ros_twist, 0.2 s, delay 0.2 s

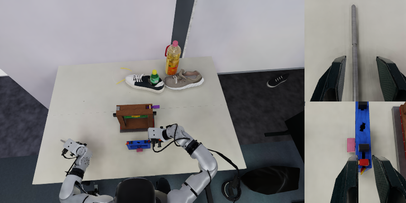R 290 -47 142, 0 71 -70, 100 2 2, 16. L 306 384 31, 43 65 -62, 84 -54 2, 34. Camera 36 -40 1035, 47 -3 -88, -5 -100 1

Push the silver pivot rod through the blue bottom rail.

right_twist: {linear: {x: 0.000, y: 0.000, z: 0.000}, angular: {x: 0.00, y: 0.00, z: 0.00}}
right_gripper: {position: 0.015}
left_twist: {linear: {x: 0.001, y: -0.004, z: -0.003}, angular: {x: -0.01, y: 0.00, z: -0.01}}
left_gripper: {position: 0.035}
